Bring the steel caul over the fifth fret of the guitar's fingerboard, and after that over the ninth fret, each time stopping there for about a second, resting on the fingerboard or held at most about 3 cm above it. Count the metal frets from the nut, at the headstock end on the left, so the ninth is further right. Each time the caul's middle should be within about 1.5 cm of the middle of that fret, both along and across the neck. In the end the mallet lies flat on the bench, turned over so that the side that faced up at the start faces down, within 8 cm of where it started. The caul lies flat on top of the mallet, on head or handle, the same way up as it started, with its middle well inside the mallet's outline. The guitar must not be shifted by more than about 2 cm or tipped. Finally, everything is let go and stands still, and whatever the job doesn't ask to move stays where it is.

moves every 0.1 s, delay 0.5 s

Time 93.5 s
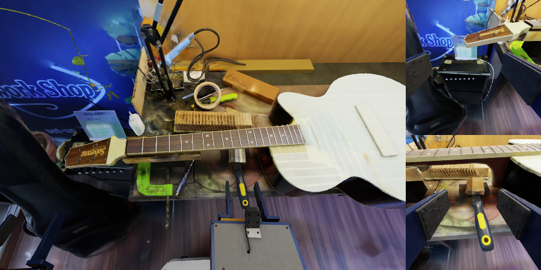C563 R525607271502542591600500497062e583592165 L414602253496538592600501504086e419585110

hold
hold
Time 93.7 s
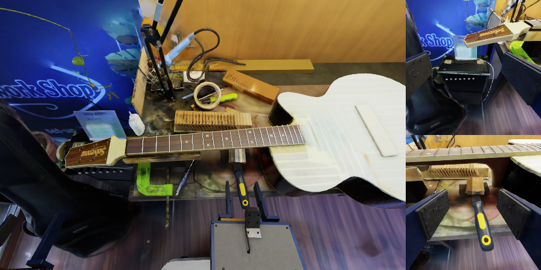C563 R525607271502542591600500497062e583592165 L414602253496538592600501504086e419585110

hold
hold
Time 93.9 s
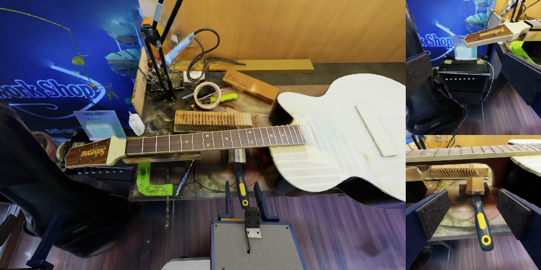C563 R525607271502542591600500497062e583592165 L414602253496538592600501504086e419585110

hold
hold
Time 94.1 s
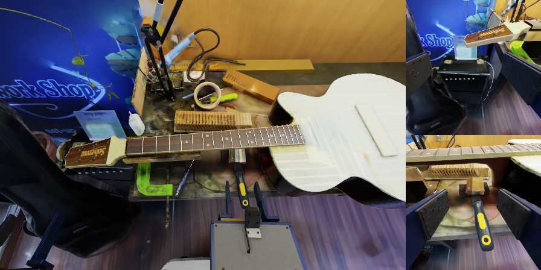C563 R525607271502542591600500497062e583592165 L414602253496538592600501504086e419585110

done
